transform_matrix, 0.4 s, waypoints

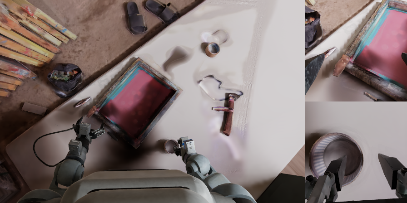R 171 -237 58, 31 6 -95, 18 -98 0, 48. L 302 219 215, 80 -12 -59, -16 -99 -1, 101. Camera 146 3 1181, 24 -8 -97, -1 -100 8
right matrix: 0.934 0.176 0.310 0.171 0.166 -0.984 0.058 -0.237 0.315 -0.003 -0.949 0.058; gripper: 0.048
left matrix: 0.583 -0.161 0.797 0.302 -0.106 -0.987 -0.121 0.219 0.806 -0.014 -0.592 0.215; gripper: 0.101

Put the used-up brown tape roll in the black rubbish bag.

right matrix: 0.935 0.178 0.307 0.177 0.169 -0.984 0.056 -0.236 0.312 -0.001 -0.950 0.035
